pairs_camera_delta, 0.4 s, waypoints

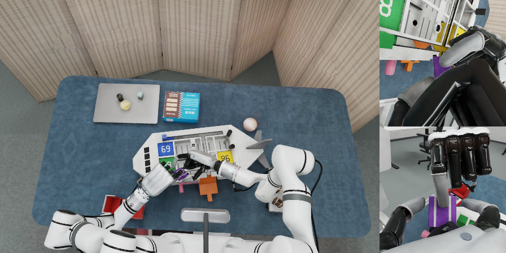R -36 172 1130, -79 62 -2, -60 -76 25, 53, tips 2 90 131, -7 137 148, -14 80 85, -30 80 74, -46 82 67. L -40 178 1131, 75 0 66, 51 -63 -58, 20, tips 7 98 120, 27 116 143, 22 86 74, 40 82 70, 57 84 61. Camera 1337, 1 -40 -92

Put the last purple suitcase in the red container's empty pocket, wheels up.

R: position x=-2 y=+2 z=+0 rotation rx=-0.2 ry=-0.1 rz=-0.2 grip=-53 thumb thumb_x=+0 thumb_y=+4 thumb_z=-5 index index_x=+0 index_y=-9 index_z=-1 | L: position x=+0 y=+0 z=+0 grip=-20 thumb thumb_x=+0 thumb_y=+0 thumb_z=+0 index index_x=+0 index_y=+0 index_z=+0 ring ring_x=+0 ring_y=+0 ring_z=+0 little little_x=+0 little_y=+0 little_z=+0
